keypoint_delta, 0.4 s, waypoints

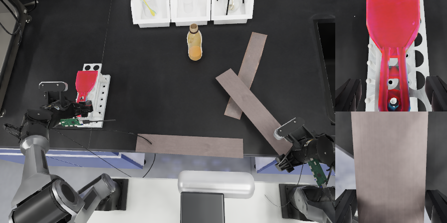R 263 773 140, -10 98 15, 84 1 54, 64. L -401 706 308, 2 81 59, 100 1 -5, 61. Camera 834, -13 93 35, 99 14 0

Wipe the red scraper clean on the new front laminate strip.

R500500500534500521466500478 L500523499491499500513499501
